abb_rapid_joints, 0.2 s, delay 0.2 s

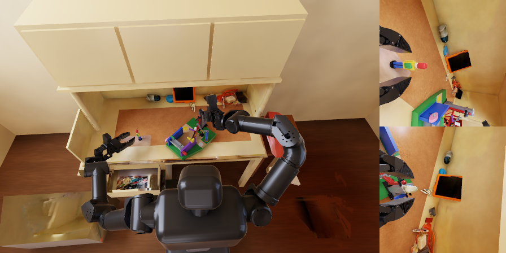R joints 43 -144 -45 -111 -139 5 -32, 599 -81 275, 77 25 -59, 31 -95 0, 40. L joints -10 50 4 -79 35 11 -56, 548 399 95, 69 -67 -29, -69 -72 2, 48. Camera -165 36 1249, 55 -2 -83, -5 -100 -1
T_ROB_R: MoveAbsJ [42.7,-144.5,-44.7,-111.5,-139.2,4.9,-32.4], vmax, fine, tool0;
T_ROB_R: g_MoveTo 39.6;
T_ROB_L: MoveAbsJ [-10.0,49.8,4.1,-78.9,34.7,11.3,-56.4], vmax, fine, tool0;
T_ROB_L: g_MoveTo 48.4;

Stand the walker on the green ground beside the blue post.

T_ROB_R: g_MoveTo 39.3;
T_ROB_L: MoveAbsJ [-8.4,46.1,3.2,-83.7,32.6,13.2,-46.5], vmax, fine, tool0;
T_ROB_L: g_MoveTo 49.7;
